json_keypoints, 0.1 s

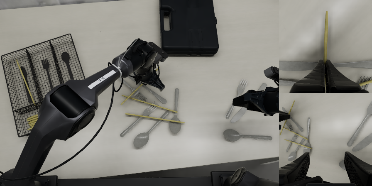R 234 -331 145, 24 49 -84, -5 -85 -52, 59. L 368 -44 30, 8 -7 -99, -70 -72 0, 4. Camera -2 0 849, 37 -3 -93, -3 -100 2
{"right": {"points": [205.1, -390.5, 245.2, 236.2, -297.5, 165.5, 232.4, -365.2, 124.4]}, "left": {"points": [359.0, -35.7, 149.6, 359.9, -53.0, 30.3, 376.5, -35.9, 30.3]}}

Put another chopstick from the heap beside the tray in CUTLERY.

{"right": {"points": [205.2, -390.4, 245.2, 236.5, -297.2, 165.7, 232.6, -365.1, 124.4]}, "left": {"points": [348.9, -25.4, 217.4, 365.0, -54.0, 101.5, 378.9, -39.6, 101.6]}}
